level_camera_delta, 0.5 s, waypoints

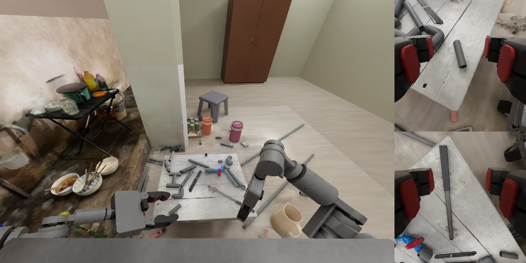R 254 782 309, -2 100 -3, -54 -3 -84, 106. L -150 777 307, 66 67 34, 44 3 -90, 106. Base. Camera 847, 0 63 78, 100 1 0

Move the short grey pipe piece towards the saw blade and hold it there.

R500500500 L508521497500496499439 B500500500
